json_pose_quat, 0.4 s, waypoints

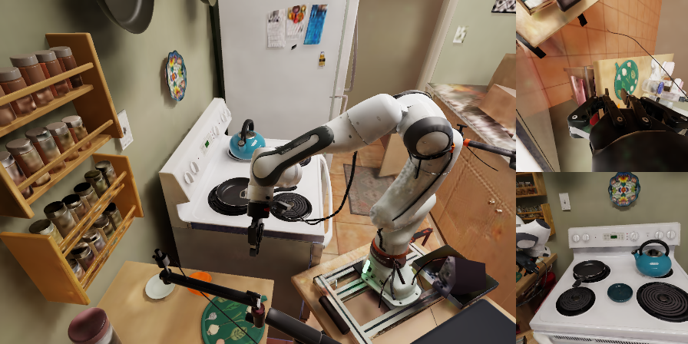R 125 486 88, -52 35 -78, -59 51 63, 34. Camera -442 732 847, 74 -34 -58, -41 -91 0
{"arm": {"position": [0.125, 0.486, 0.088], "rotation": [0.172, 0.402, -0.852, -0.288], "gripper": 0.034}}

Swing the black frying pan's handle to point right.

{"arm": {"position": [0.217, 0.414, 0.121], "rotation": [0.173, 0.425, -0.874, -0.158], "gripper": 0.037}}
